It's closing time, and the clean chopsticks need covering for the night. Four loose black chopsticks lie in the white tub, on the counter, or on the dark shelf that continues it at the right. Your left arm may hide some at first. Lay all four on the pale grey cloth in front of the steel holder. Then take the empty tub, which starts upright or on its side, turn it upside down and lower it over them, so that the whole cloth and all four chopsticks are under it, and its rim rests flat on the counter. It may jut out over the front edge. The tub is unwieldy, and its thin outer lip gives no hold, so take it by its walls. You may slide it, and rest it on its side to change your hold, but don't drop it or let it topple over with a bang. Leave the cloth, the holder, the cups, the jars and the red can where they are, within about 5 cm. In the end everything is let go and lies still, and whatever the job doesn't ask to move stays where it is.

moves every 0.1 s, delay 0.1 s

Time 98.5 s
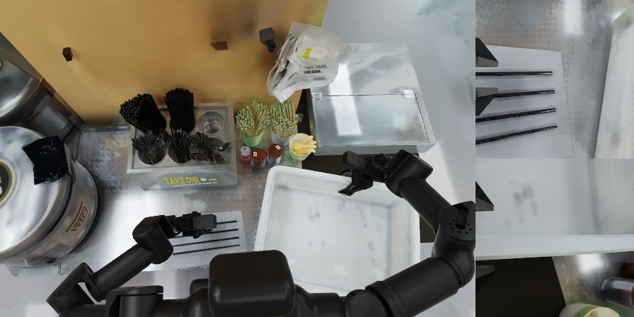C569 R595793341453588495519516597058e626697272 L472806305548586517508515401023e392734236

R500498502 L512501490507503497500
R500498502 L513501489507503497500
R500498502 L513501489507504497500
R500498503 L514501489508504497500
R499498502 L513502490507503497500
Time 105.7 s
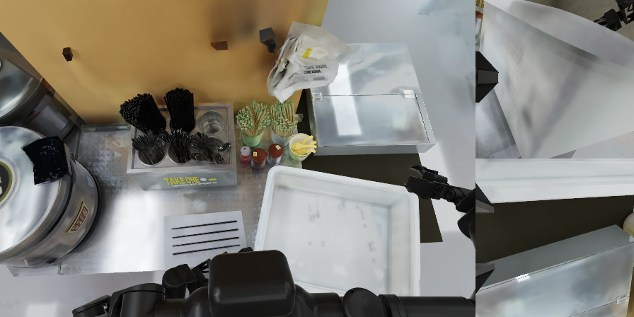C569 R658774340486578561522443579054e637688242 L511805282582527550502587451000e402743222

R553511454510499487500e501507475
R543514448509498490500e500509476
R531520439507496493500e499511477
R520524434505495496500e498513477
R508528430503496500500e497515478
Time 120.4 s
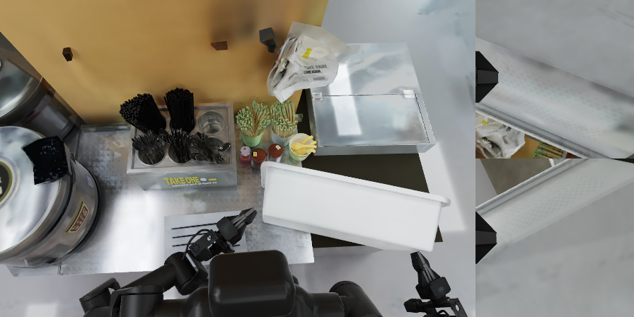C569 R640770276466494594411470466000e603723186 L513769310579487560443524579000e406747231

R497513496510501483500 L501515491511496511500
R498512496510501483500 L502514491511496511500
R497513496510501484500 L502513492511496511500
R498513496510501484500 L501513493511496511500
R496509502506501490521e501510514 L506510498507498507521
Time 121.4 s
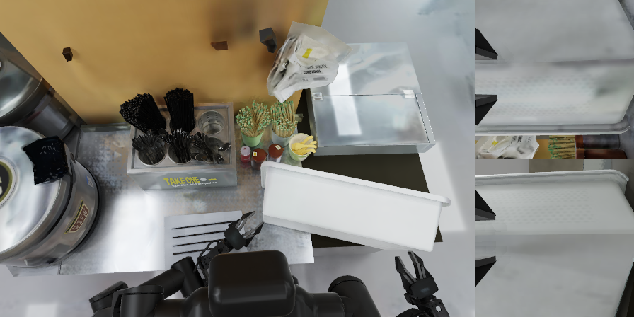C569 R635778278463490593407509464042e599736196 L518778307576491564435491575041e411750231

R493501508500500499523 L511502504501501501523
R492502508500500499515 L512502505500501501515
R493502508500500499525e505497501 L511502505500500501525
R493501508501500500522e506496501 L510502504500500501522e503501515
R493502507500500500516 L509501504501500501516e501499518
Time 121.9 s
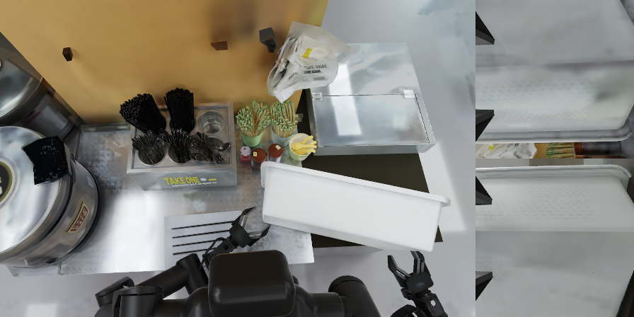C569 R633779282463491593407511465082e600736196 L522779310576491565435490575081e413751234

R494502505 L508501504501501501505
R495500505 L507502503
R497500503 L506501501
R497500503500500500521 L506502502500501501522
R496500505500500499521 L506502502500501501521e500498514
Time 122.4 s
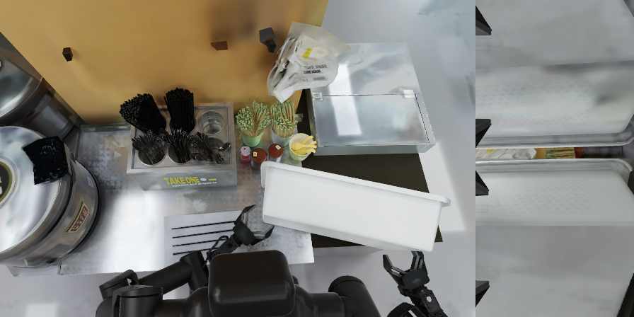C569 R631779284464492593407511465091e601736196 L525779311576492564435489575090e414751239

R496500505500499499516 L506500503500500500516e500498516
R497500504 L505501502
R497500504 L505501501
R497500504 L505501501
R497500504 L505501502e501498511
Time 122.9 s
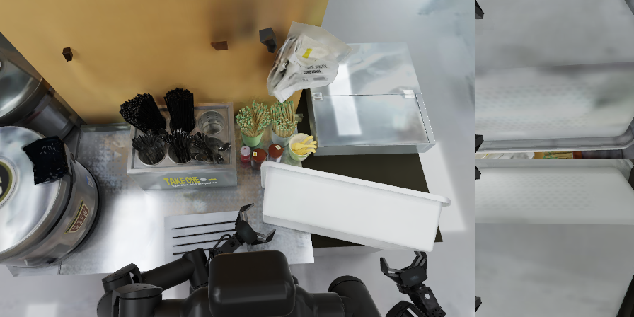C569 R630780286463492593407512464107e601736197 L527780312576492564435489575107e415751243

R497500504 L505501502e500497514
R497500504 L505500502
R497500504 L505501501
R497500504 L505501502
R497500504 L505501502
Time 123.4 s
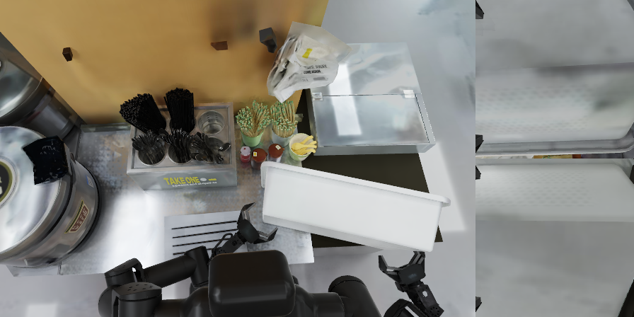C569 R629780288463492593407512464107e601736197 L529780313576491564435489575107e416751247

R497500504 L505501502501501501500e500497512
R498499503 L504500501e499496513
R499499502 L502499500
L501501499
hold
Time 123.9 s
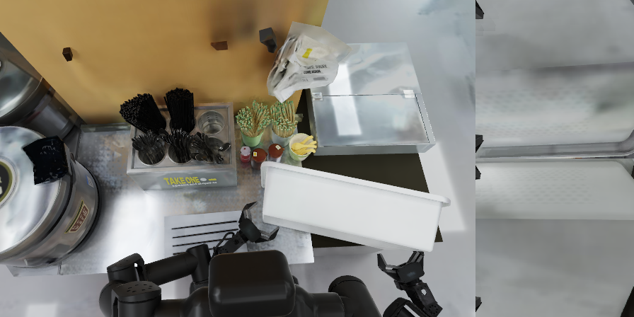C569 R628780289463492593407512464107e601736197 L530780314576492564436488576107e417750249

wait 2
R501500506 L505500500500498500500
R503499512500498500500 L510499500500497500500
R503499509 L509499498
R500499505 L506500499
R498501503 L505500501e501497511
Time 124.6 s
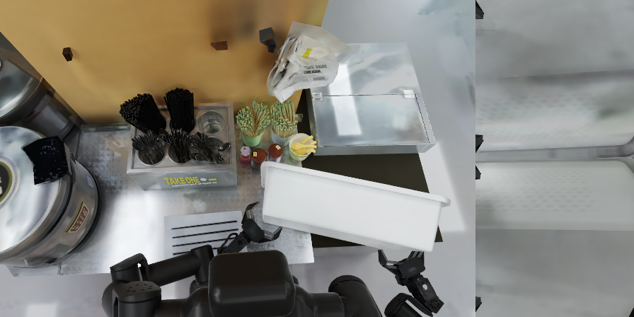C569 R629780292462492592408512463107e602737200 L532780314575491566434488574107e419751250

R497500505 L506500502e502497513
R497499505 L506499503
R495500503500498500500 L506499499
R493501501 L506499496500502500500
R492502500500497500500 L507498494
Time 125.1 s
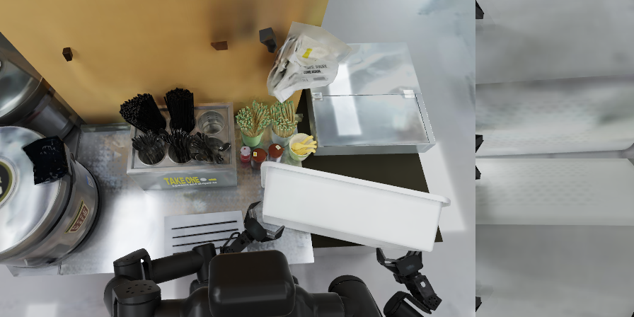C569 R627780294461492592408512462107e603737200 L534780315575492566434488574107e420751253

R490502499500496499500 L508497493500503500500e500497509
R488503499499496499500 L510497490500504499500e501497511
R485503500499495499500 L512496488501505499500
R484498499499495500500 L510491487500504499500
R483492498499495500500 L508485487499504499500
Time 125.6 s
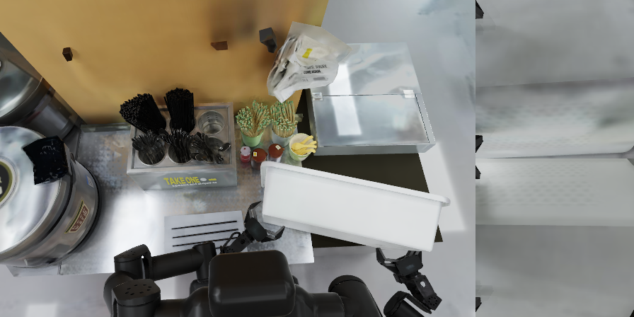C569 R627780294460493592408511461107e603736199 L534780315575493566434488574107e419749256

R482488498500495499500 L507479487499505498500
R483486498500496499500 L508477488500505497500
R480489496499496499500 L505481486500505498500
R477491493499496499500 L502485485499505498500e490492505
R475493493499496500500 L501486485499505498500e489491505
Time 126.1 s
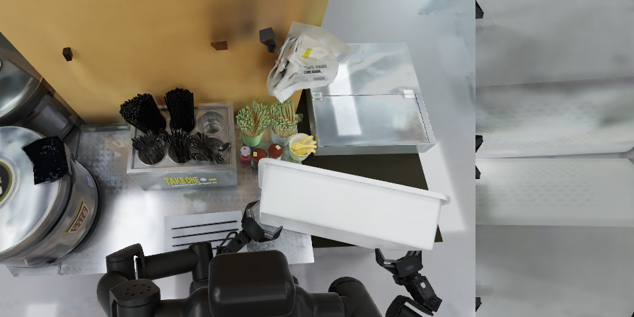C569 R624775293461495592408510461107e604731194 L531775314575495566434490575107e414747256

R475493492499496500500 L501486485499505498500
R479494494499496500500 L504487486499505498500
R479494495499496500500 L504488485499505498500
R477492495499496499500 L502487484498505499500
R475491493499496499500 L500487484498505499500
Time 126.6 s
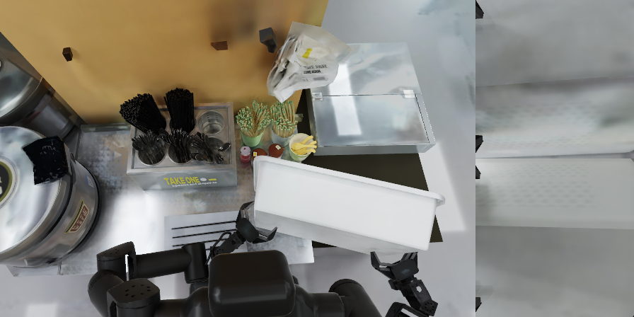C569 R618773289462498592408508462107e602725187 L526773312576498565435492576107e408743256

R476491492499497500500 L500485484498505498500
R479493495499496500500 L504488486499505498500
R479492495499496500500 L504487486499505498500
R478491495499496500500 L502487485498505498500
R476490493499496500500 L500486484498505498500
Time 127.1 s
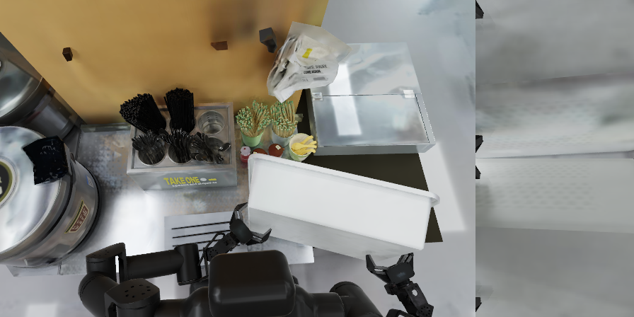C569 R614771287463501593407506463107e601720182 L522771310576500564436494576107e403739255

R476490493499496500500 L500486484498505499500
R479492496499496500500 L503487486498505498500
R479492496499496500500 L503487486498505498500
R478490495499496500500 L501486485498505498500
R476489494499497501500 L500485484498504498500
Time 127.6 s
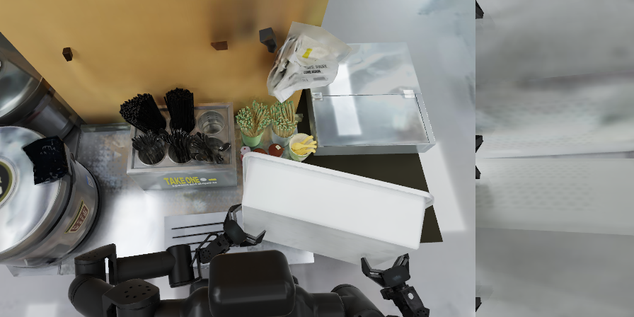C569 R608768284463505593407503463107e600714177 L516768308577505563437497577107e397734253

R476489494498497501500 L500485485497504498500
R479491496499496500500 L503487487498504498500
R480490496499495500500 L503487487498505498500
R478489495499496501500 L501486485497505498500
R476488494498496501500 L499485485497504499500
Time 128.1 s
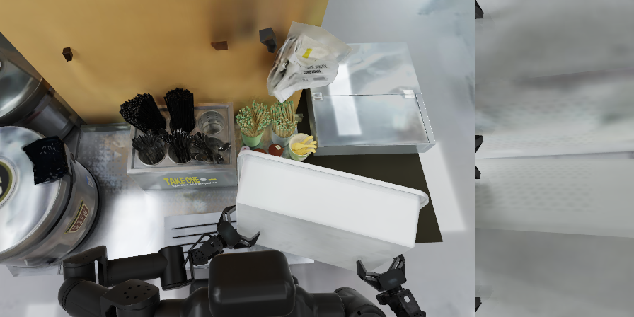C569 R604766281464508593407500463107e598708174 L512766306577508563437501578107e392730251

R476489494498496501500 L499485485497504499500
R480490497499496500500 L503486487498504498500
R480490497499497500500 L503486487498505498500
R478488496498497501500 L501486486496505498500
R476487495498496501500 L498485485496504498500
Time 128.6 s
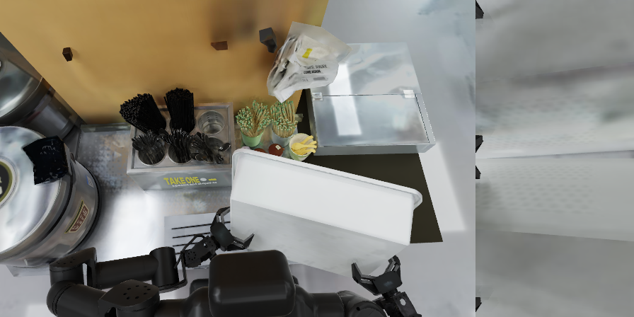C569 R598764279464514592407496464107e597701171 L507764304577514562437504578107e388724249

R476487495498496501500 L499484485496504498500
R481490497499496501500 L503486487498504498500
R480490497498496501500e505484500 L503486488498504498500
R478489497497496501500e505480500 L500486486496504498500
R475488495497496502500 L497485486495504498500
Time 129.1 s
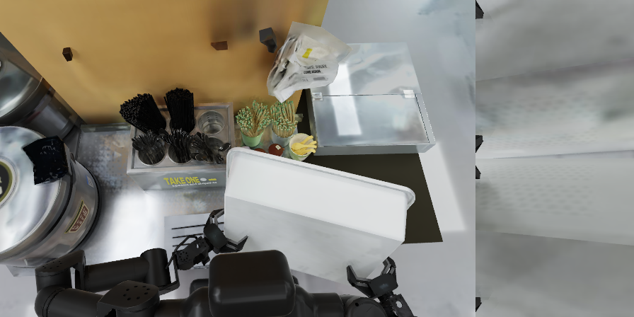C569 R593761276464519591407492465107e596693169 L501761302577519560437508577107e383718246

R476487495497496502500 L498484486496504498500
R481489498499496502500 L503486489498504498500
R481490498498496502500 L503486489497504498500
R478489498496497502500 L501485488495504498500
R476487497496497502500 L498484487495504498500
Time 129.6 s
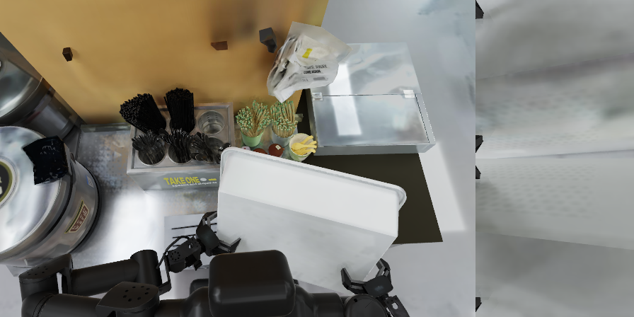C569 R587759274463527589407486466107e597684168 L495760299577527558437515576107e379710241

R476487496496496502500 L498483487495504498500
R481489498498496502500e505485504 L503485489497504498500
R481490500498496502500 L504486489497503498500
R479490500495495503500 L501487487494502499500
R478488500494495504500 L499486485493502499500
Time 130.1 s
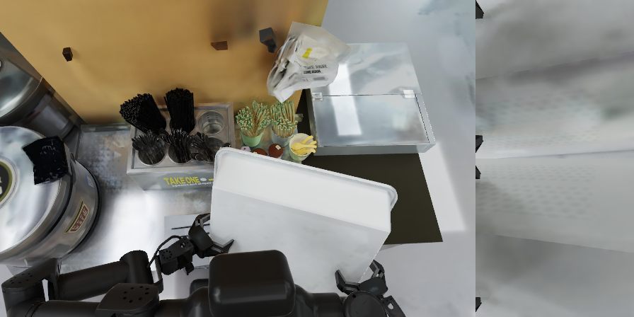C569 R582758272462535586408480467107e598675170 L490758296575536556436521574107e376702237

R478488500494495503500 L500485486493503498500
R479490502493494503500 L501487484492502498500
R480491504493493504500 L502487484492501499500
R480491504493493504500 L502487483491500499500
R481490503495494503500 L504487487494501498500
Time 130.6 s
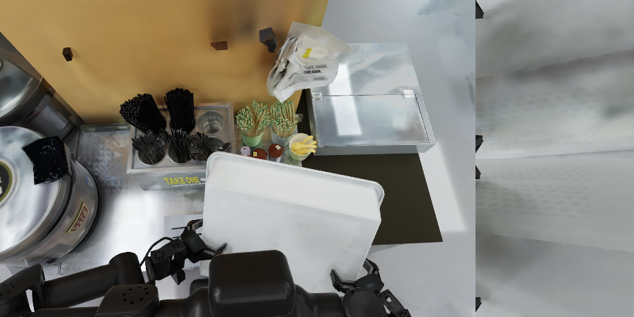C569 R577757271457545578410472467107e602666174 L484758292572546552433529568107e375694232

R481491504495494503500 L505489486494500498500
R481493505492493504500 L504491483492500498500
R479493506491492504500 L503492482490499498500
R482492505496493503500 L506491488495501497500
R481494505496493503500 L507491488495501497500
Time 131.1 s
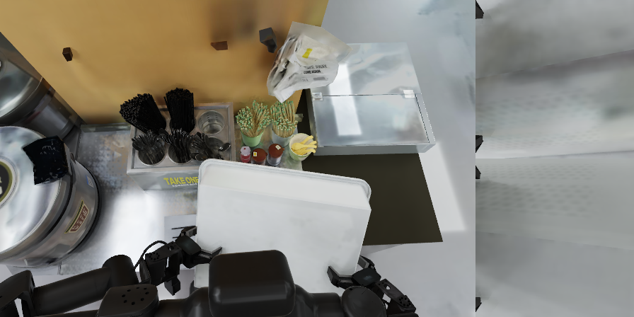C569 R574757272451556567413464466107e610660182 L480758287567556549428537558107e374687228

R480496505492493504500 L505493485491499498500
R477496506491491504500e523494529 L503495484490498498500
R480494504496493504500e515496520 L507492489495501497500
R479496503496493504500 L506494489495501497500
R478498504492493504500 L505496487492499497500
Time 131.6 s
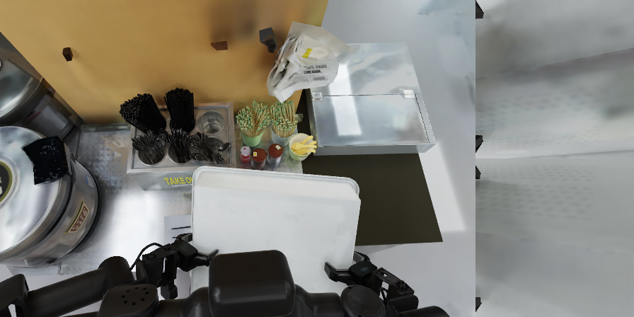C569 R571760274446563555416457467107e617659191 L477760283564563544424543548107e374684225

R476499505491492504500 L504498485490499497500
R479496503495493504500 L507495489494501497500
R478497502495494504500 L506495491495501496500
R475499501492494504500 L504498489493500496500
R473500502492493504500 L502500489491499496500
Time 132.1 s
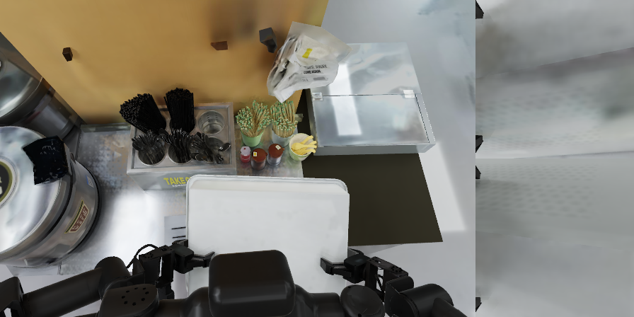C569 R567763276443571542418451470107e625661201 L472763279560570538420548536107e374681224

R475499502493493504500 L504498490492500496500
R475499500494494504500 L503498492494501496500e500494503
R474500499494495504500 L502498493494502495500e500494503
R472500498493496504500 L501500492493501495500
R472500498493496504500 L501500493493501496500
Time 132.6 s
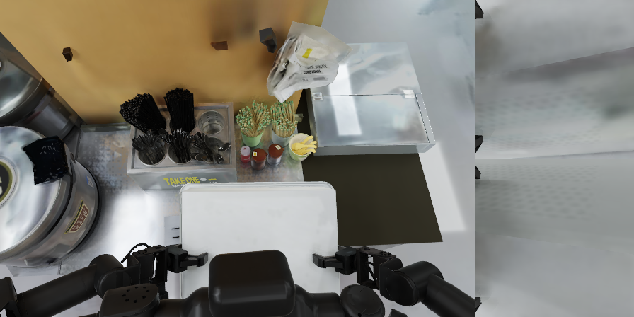C569 R562767278441575530419448473107e631667212 L467766277559575531419553527107e375678223

R477497498496496505500 L506497494496502496500
R477497497496497505500 L506496496497502495500
R475498496494497504500 L503497495496502495500
R472499496494497504500 L500499496495502495500
R472499496495497504500 L500498497495502495500
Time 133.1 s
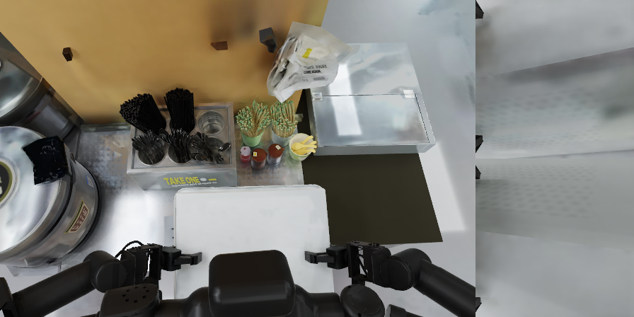C569 R557770279441578522419446476107e635672221 L461770277559577524419555521107e375677223

R477496495496497505500 L505496497497502495500
R478496495496497505500 L506496498497502495500
R476498496496498504500 L504497496496502495500
R473499496495498504500 L501498498496502495500
R474499496495498504500 L501498498496501495500
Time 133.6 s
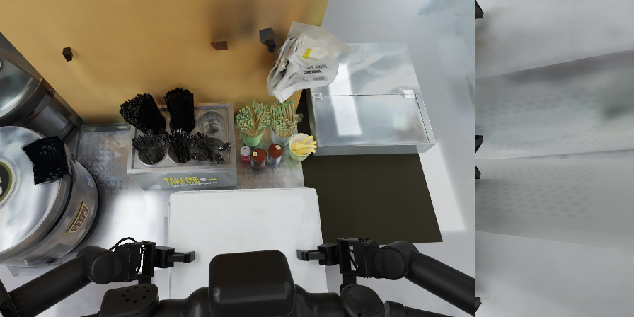C569 R551772279441579517420444480107e637678229 L456772277559579519419556517107e375677223

R479497496497497504500 L506496498497501495500
R479497496497497504500 L507496498497502495500
R477498497496498503500 L505497498497502494500
R474498496495498504500 L502498499496501495500
R474498496496498504500 L502498498496502495500
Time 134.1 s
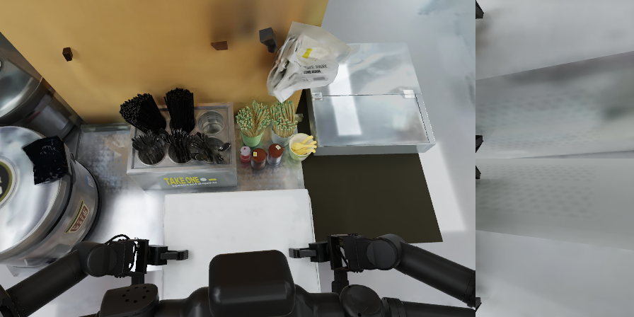C569 R545775279441580511420443482107e637683237 L450775277558580515419557513107e375678224

R480497497497498504500 L507496498498502494500
R480496496497498504500 L507496498498501494500
R477497496496498504500 L505497497497501495500
R474498496496498504500 L502499498496501495500
R475499497496498504500 L502499499496502494500
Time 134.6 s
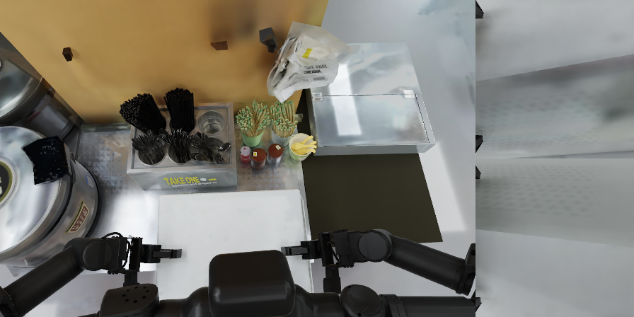C569 R540777280441580507420442484107e637688244 L445777277558580511419557510107e375678225

R481497496497499504500 L508496498497502494500
R481496495497499504500 L508496499498501495500
R478497495497498503500 L505497499497501494500
R475498496496498503500 L502498499497501494500
R475498496496498504500 L502499500497501495500
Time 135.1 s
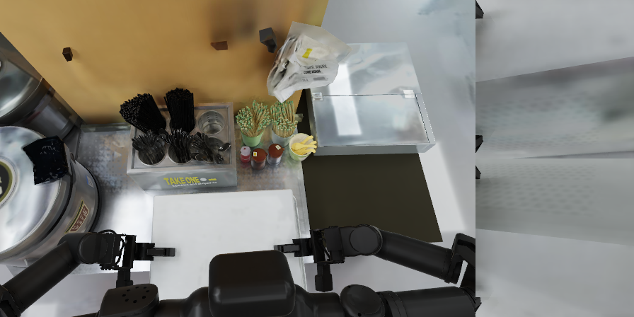C569 R535779281441581504420442487107e635693251 L439779278559580507419559507107e374680226

R480496496498498504500 L508497499498501495500
R481496496498499503500 L508496500498501494500
R478497496497499503500 L505497499498502494500
R475498496496498504500 L502498500498502495500
R476498496497498504500 L503498501498501494500
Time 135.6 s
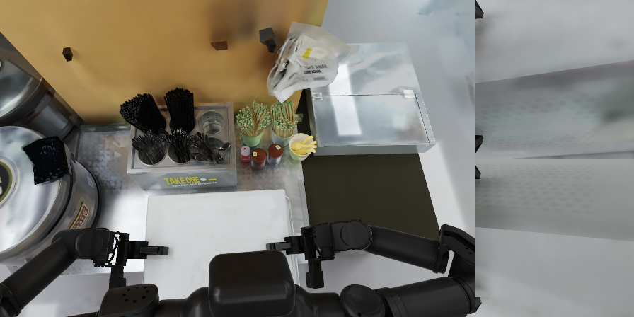C569 R528781282441581500420441489107e632699258 L433782278559581504419559505107e374681227

R481496496498499504500 L508496501498501494500
R482495495498499503500 L508496500498501495500
R481496496498499503500 L507496500499501495500
R479496497498498504500 L504497501499501495500
R481496496498499503500e492504515 L505497501499501495500
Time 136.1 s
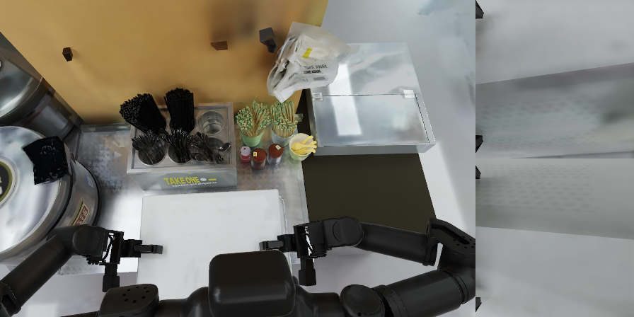C569 R524783283441581498420441490107e630702262 L428783279559581502419559503107e374682228

R483496496498499503500e492503514 L507497502499501495500
R484495497498498503500 L507497501499501495500
R486495497499498503500 L509496501499501495500
R487495497499499503500 L510496501499501495500
R487495498 L510495501499501495500
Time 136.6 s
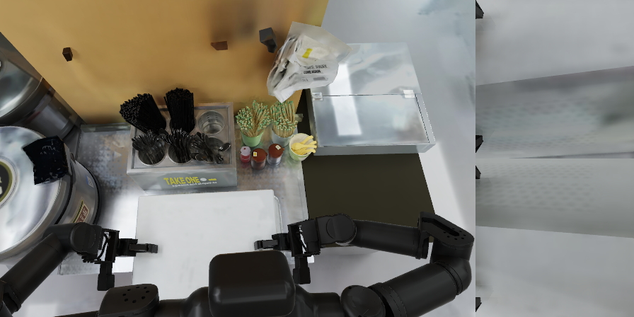C569 R520784283441581496420441492107e627704267 L424784279559581501419559502107e374683229

R487495497 L509496501500501495500
R487495497 L509496502500501495500
R488496497 L509496501500501495500
R489496497 L510496501500501496500
R489495497499499502500 L510495501499501496500
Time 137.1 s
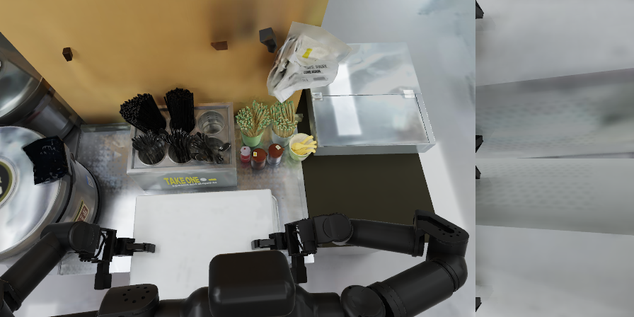C569 R517784283441580496420441492107e626705269 L422785279559581500419559502107e374684229

R489495497 L509495501499501496500
R489495498 L509496502500500496500
R490495499 L509496502500501495500
R489495498 L509496502500501495500
R489495498 L509496502500501496500
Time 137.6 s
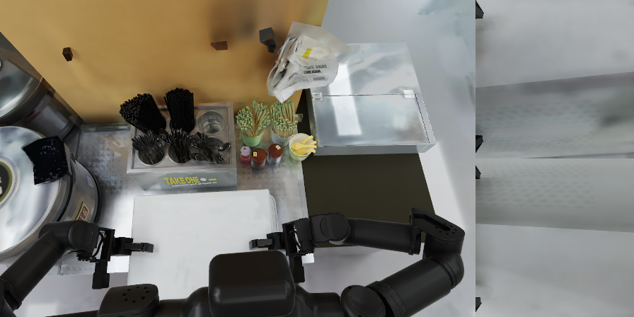C569 R516785283441581496420441492107e624706271 L420785279559580499420559501107e374684230

R490495498499499502500 L509496502500501496500
R490496498 L509496502500501496500
R490496499 L508496503500500496500
R491495499 L509495503500500496500
R492495499 L510495502501501496500
